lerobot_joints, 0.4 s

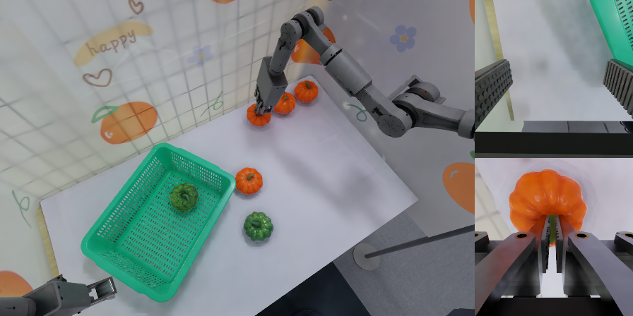R joints -28 94 105 -48 5 95 117, 656 -174 70, 15 6 -99, -95 28 -13, 5. L joints 39 80 -92 -111 -54 150 -54, 376 435 143, 1 0 -100, -2 -100 0, 81. Camera 239 162 775, 39 -23 -89, -52 -86 0
{"right_j1.pos": -28.4, "right_j2.pos": 94.4, "right_j3.pos": 105.5, "right_j4.pos": -47.7, "right_j5.pos": 5.2, "right_j6.pos": 95.5, "right_j7.pos": 116.6, "right_grip.pos": 6, "left_j1.pos": 38.9, "left_j2.pos": 79.5, "left_j3.pos": -92.3, "left_j4.pos": -111.4, "left_j5.pos": -53.8, "left_j6.pos": 150.3, "left_j7.pos": -53.5, "left_grip.pos": 100}

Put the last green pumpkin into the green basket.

{"right_j1.pos": -28.5, "right_j2.pos": 94.5, "right_j3.pos": 105.5, "right_j4.pos": -48.0, "right_j5.pos": 5.2, "right_j6.pos": 95.5, "right_j7.pos": 116.6, "right_grip.pos": 36, "left_j1.pos": 38.9, "left_j2.pos": 79.5, "left_j3.pos": -92.3, "left_j4.pos": -111.4, "left_j5.pos": -53.8, "left_j6.pos": 150.3, "left_j7.pos": -53.5, "left_grip.pos": 100}
